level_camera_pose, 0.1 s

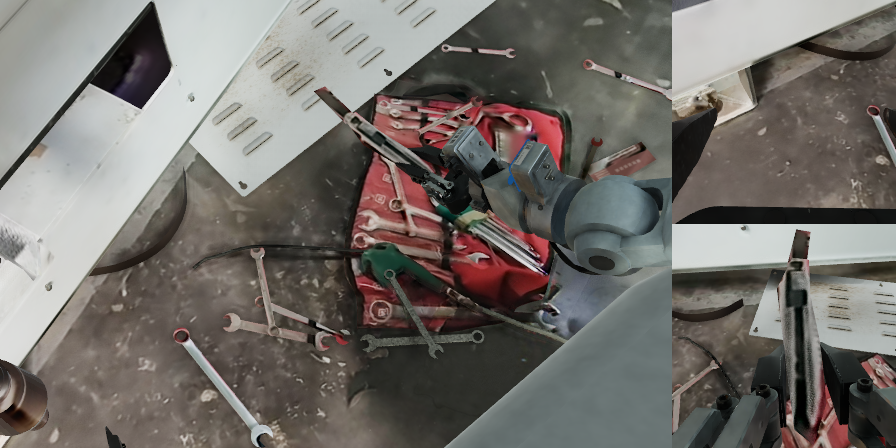R 92 936 541, -67 49 56, 59 -10 80, 23. L -304 954 175, -40 57 72, 87 -2 49, 101. Camera 1202, 0 90 43, 100 0 0
R523734385433549556559490580023 L424738294460557572587498549101

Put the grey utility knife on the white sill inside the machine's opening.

R516730384427548549551489586000
